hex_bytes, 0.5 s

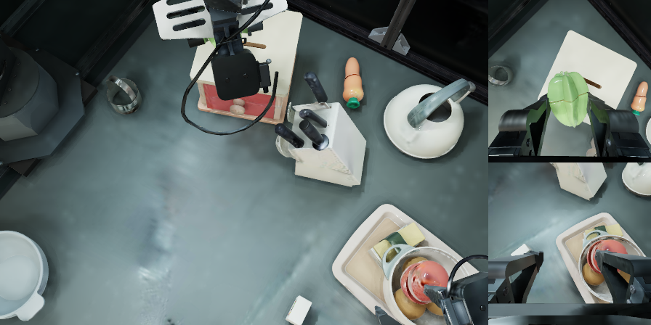R 193 579 30, -31 72 62, 93 11 34, 63. L -31 524 383, -1 96 28, 97 -6 23, 43. Camera 704, 0 94 34, 100 0 0

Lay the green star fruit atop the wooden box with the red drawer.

80080080080080080000083793E94281E8077C6FFF
